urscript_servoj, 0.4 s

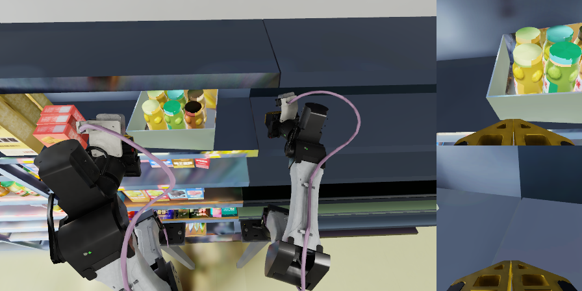R joints -18 49 54 -29 -36 -9, 295 -203 63, 88 33 -33, 32 -94 -9, 0. L joints 28 38 98 -81 24 14, 112 193 195, 95 4 -31, 1 -100 -9, 0. Camera -178 -10 576, 57 -2 -82, -4 -100 0
servoj([-0.3127, 0.8634, 0.9459, -0.4986, -0.6353, -0.1621]) # right
rq_move(255) # right
servoj([0.4856, 0.6658, 1.7177, -1.4069, 0.4208, 0.2451]) # left
rq_move(255) # left

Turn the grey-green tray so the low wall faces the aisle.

servoj([-0.2175, 1.1132, 0.9624, -0.1018, -1.0375, -0.1481]) # right
servoj([1.0334, 0.7243, 1.3986, -1.2232, 1.0115, 0.6713]) # left
